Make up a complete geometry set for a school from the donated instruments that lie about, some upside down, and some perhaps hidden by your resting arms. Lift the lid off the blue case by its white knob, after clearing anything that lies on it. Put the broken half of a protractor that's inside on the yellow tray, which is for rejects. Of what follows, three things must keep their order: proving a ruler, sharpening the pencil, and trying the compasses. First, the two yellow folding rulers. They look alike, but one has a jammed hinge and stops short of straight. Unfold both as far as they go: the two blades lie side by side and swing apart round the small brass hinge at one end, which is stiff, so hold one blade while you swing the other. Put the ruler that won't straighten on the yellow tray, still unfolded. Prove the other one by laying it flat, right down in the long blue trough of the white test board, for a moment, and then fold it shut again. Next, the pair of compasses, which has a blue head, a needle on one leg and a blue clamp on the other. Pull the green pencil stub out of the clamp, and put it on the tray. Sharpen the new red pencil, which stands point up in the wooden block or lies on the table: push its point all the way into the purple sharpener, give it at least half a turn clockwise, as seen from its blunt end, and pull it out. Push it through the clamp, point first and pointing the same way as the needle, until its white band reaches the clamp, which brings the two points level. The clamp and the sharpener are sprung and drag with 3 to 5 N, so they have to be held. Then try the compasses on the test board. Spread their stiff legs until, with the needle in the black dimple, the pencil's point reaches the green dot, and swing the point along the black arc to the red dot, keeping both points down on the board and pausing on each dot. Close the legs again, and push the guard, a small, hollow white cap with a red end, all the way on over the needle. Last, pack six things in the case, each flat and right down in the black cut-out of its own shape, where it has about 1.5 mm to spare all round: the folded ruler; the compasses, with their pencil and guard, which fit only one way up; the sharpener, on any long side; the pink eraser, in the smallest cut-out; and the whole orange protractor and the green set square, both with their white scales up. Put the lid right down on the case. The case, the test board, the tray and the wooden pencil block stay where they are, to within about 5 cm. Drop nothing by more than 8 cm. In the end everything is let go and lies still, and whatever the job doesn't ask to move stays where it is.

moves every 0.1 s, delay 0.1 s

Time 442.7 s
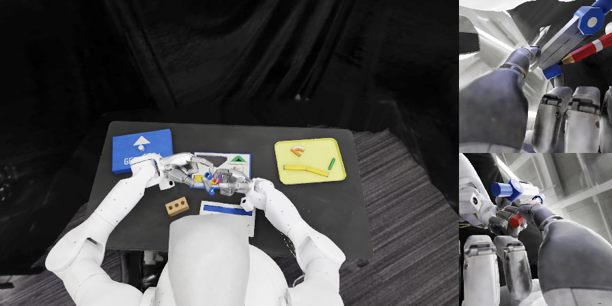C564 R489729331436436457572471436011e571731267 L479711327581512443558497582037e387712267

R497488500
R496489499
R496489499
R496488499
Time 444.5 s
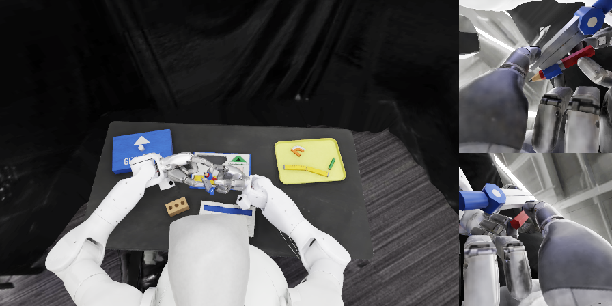C564 R485719330436437457571471436021e574729267 L479711328581512443558497582037e387712267

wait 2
R504504503
R508508505
R509508505
R509508505 Le505509497
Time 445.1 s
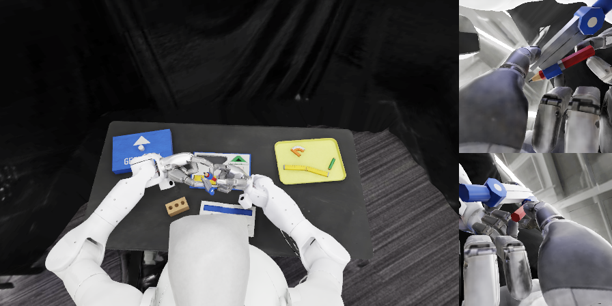C564 R488721331436437457571471436021e574729267 L479711328581512443558497582037e387712267

R508507505 Le506511497
R508507504497500502500
R509508502493500503500
R507508501493500503500
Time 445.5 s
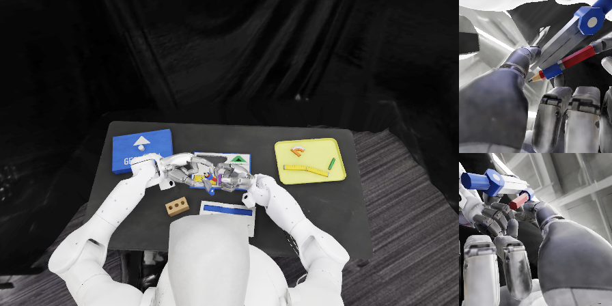C564 R491724333437434459572470437021e574729267 L480711327581512443558498581037e388714267

R504505499494501503508 L499495502500497496500
R501502497493501503508 L499492503500495494500e504514490
R501502498493500503500 L499492504500494495500e504515489
R501502498494500502500 L499494503499495496500
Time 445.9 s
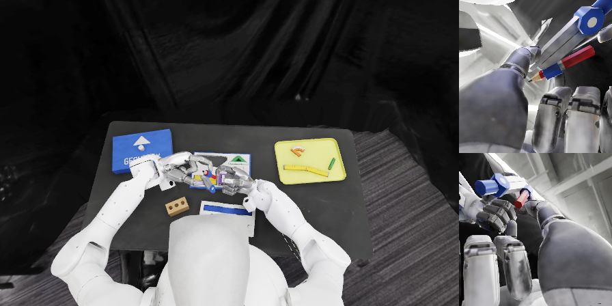C564 R493726333439427467572467440028e575730264 L479708328585507447553494584037e389717265

R501501497494501502500 L499494503500495495500
R501501498494501502500 L499495503500495496500
R500501498495500502500e505497499 L498495502500496496500
R500501498496500502500e505497500 L498495503500496497500e506512492
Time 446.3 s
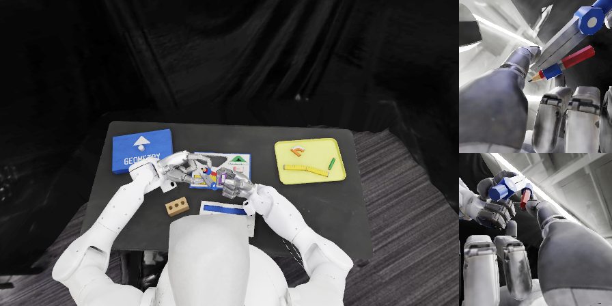C564 R493726332442423475573464442028e576731262 L479705330588502453547491588037e389719262

R501500499496500502500 L499495503500496497500e507513492
R501500499496500502500 L500497502499497497500
R500501499 L499497501500498498500
R500501499498501501500 L499498501500498498500
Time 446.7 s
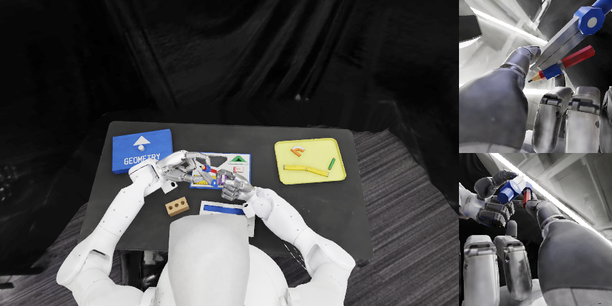C564 R493726332444420479574462444028e578730262 L479703330591498458542489590037e391722260

R500501498497501501500 L499498502500497498500
R501500499497500501500 L499497502500497498500e507510494
R500500499 L499497502e509512494
R500501499498500501500 L499498501500498498500
